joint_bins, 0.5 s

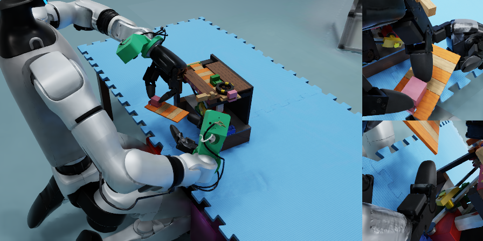R joints -12 -46 38 26 56 -3 31, 261 -115 123, -32 94 16, 93 34 -15, 58, tips 2 50 128, -1 119 121, -42 46 51. L joints -65 41 -74 -8 -17 12 -16, 232 -38 158, -51 -20 -84, -40 92 2, 21, tips -4 -75 127, -6 -103 123, -46 -48 60. Camera -94 -681 655, 41 67 -62, 85 -53 0

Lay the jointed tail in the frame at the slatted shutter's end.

131 142 128 127 132 120 129 173 128 128 128 128 128 128 128 128 128 126 124 126 133 130 128 125 0 128 128 128 128 128 128 128 128 128
